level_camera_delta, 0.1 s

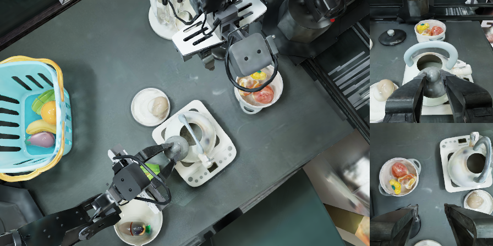R 68 488 190, 16 95 -27, -87 2 -49, 35. L -26 563 20, 73 33 60, 63 0 -77, 18. Camera 703, 0 99 14, 100 0 0

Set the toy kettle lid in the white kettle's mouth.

R500500500500500500501 L510500512500500500482
